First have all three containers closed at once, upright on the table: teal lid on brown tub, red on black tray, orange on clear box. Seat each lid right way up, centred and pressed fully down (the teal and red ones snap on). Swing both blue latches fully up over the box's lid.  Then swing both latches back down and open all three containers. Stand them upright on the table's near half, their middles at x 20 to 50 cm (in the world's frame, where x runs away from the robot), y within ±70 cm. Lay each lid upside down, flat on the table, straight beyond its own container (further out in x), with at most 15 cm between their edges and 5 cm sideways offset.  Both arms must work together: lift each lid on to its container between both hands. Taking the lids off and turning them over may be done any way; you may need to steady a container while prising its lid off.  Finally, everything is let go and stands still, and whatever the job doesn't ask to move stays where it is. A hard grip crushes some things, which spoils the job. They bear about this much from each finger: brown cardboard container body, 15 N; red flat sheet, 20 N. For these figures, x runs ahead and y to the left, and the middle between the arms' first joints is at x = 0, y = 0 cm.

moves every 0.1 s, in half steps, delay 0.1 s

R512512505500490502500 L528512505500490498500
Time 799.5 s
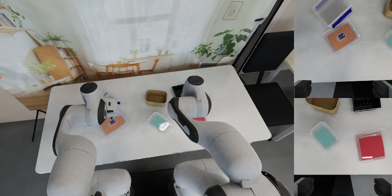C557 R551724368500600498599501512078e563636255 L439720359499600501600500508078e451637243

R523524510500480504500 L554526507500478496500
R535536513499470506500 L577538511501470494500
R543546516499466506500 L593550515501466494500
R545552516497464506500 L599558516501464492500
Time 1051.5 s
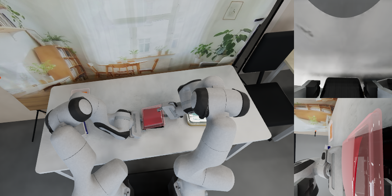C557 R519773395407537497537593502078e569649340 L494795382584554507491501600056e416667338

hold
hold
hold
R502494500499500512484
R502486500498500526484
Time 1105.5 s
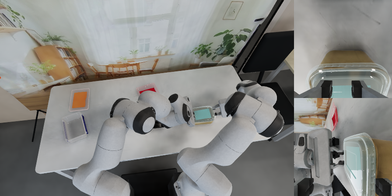C557 R610768394408539492539592498078e605663334 L580781392559581500501499600024e483670338

R478488520510500521500 L517556490
R476488520508500519500 L517556490
R476488520508500519500 L517556490
R476488520508500519500 L517556490
R476488520508500519500 L517556490
R480492518508500519500 L517556490
R482496516508500517500 L519556490
R485498515507500515500 L519556490
R489502513507500513500 L521556488
R491504511505500513500 L521556488
R493508511505500511500 L523556488
R497510510503500508500 L523556488
R499512508503500506500 L525556488
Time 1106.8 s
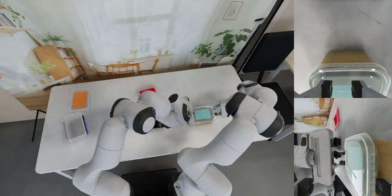C557 R610768394407537492537593498078e607664334 L580781393559581500500499600024e483670338

R499514506503500506500 L525556488
R501514506503500506500 L525556488
R503512506503498506500 L525556488
R503512508503498506500 L525556488
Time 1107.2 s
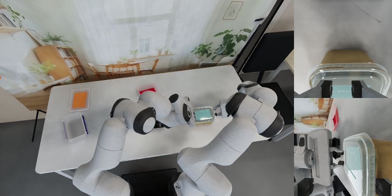C557 R611769394407537492537593498078e607665334 L581781392559581500501499600024e484670338

R505510509503498506500 L525556490
R505510509503498506500 L525556490
R505508509503498506500 L525556490
R507508509503500508500 L523556490
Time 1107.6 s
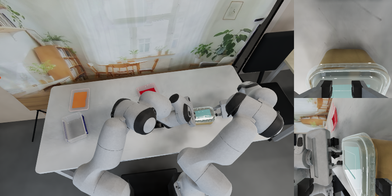C557 R612770394408537492538593497078e607665335 L582781392559581500501499600024e484671338

R507508509505500509500 L523556490
R507506509505500509500 L523556490
R505504509505498509500 L521556490
R503502508505498509500 L519556490
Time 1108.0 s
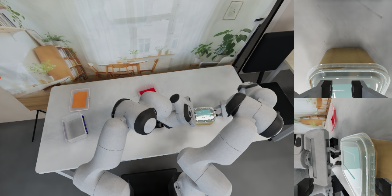C557 R613772394408538492538592497078e608666335 L583781392559581501501499600024e485671338

R503500508505498509500 L517556490
R501498508505498509500 L517556490
R501498508505498509500 L517556490
R501498508505498509500 L517554490
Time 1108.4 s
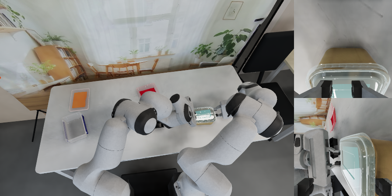C557 R613772394408537491538593497078e608667335 L583781393559581501500499600024e485671338

R499496506505500507500 L515554489
R499496506505500507500 L515556489
R498496504 L515556489
R498496504 L515556489
